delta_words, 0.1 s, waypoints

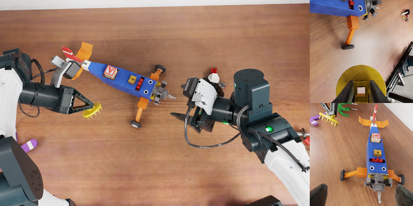R 59 663 258, -81 45 37, 36 -11 93, 72. L -185 716 271, 75 65 5, 62 -69 -37, 17. Camera 904, -1 93 36, 100 1 0

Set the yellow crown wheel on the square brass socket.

R up 1 open 1 L right 10 down 10 away 15 tipaway 9 cw 9 tipleft 3 close 17
